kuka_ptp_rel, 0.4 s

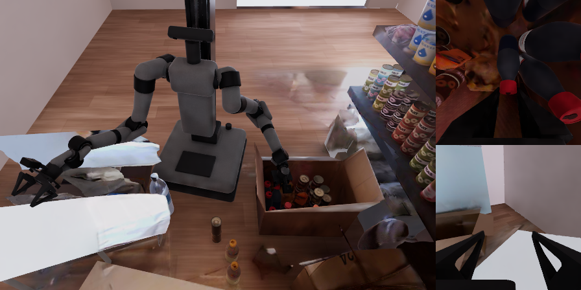R joints -11 9 22 -107 9 35 -4, 688 -400 598, 96 -24 -11, -24 -97 0, 89. L joints 48 33 44 -116 3 75 -45, 132 463 161, 3 -8 -100, 34 -94 8, 32. Torso joints 150. Base. Camera 981 325 1347, -66 -15 -74, -23 97 0

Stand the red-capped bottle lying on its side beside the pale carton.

L: PTP_REL {A1 2.81, A2 -3.31, A3 2.46, A4 -3.61, A5 -0.59, A6 -12.58, A7 2.21}
L: GRIP(28.2)
